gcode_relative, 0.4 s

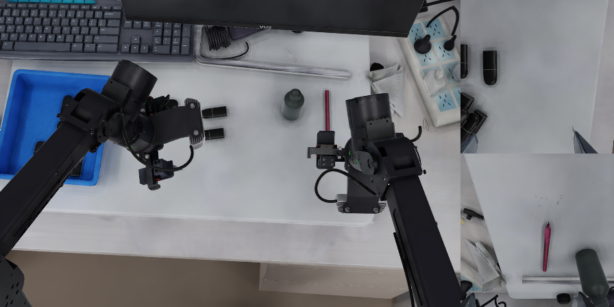R 379 -212 124, 40 3 -92, -7 100 0, 69. L 345 97 125, 12 -43 -90, -97 -24 -2, 69. Camera -1 -39 1110, 33 3 -94, 10 -99 0

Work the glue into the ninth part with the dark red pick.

T1 G91 G1 X0.8 Y-2.0 Z0.4 A-0.1 B-0.2 C-0.5 S69.5
T2 G91 G1 X-3.2 Y2.0 Z3.8 A-0.9 B-0.1 C0.1 S69.8
